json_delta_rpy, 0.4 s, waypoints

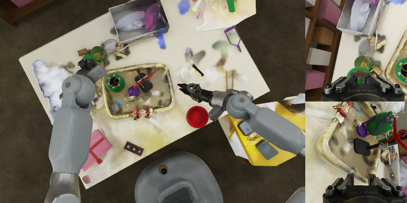R 529 -282 116, 62 46 -63, 69 6 72, 28. L 786 -1 238, 49 -20 -85, -87 -19 -46, 13. Camera 469 -108 1263, 5 -3 -100, -47 -88 0

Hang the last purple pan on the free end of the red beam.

{"right": {"position": {"x": -9.2, "y": -98.6, "z": -14.4}, "rotation": {"roll": -18.8, "pitch": 2.2, "yaw": 15.9}, "grip": 0.28}, "left": {"position": {"x": 0.1, "y": -0.2, "z": 0.2}, "rotation": {"roll": 0.1, "pitch": -0.1, "yaw": -0.1}, "grip": 0.00}}
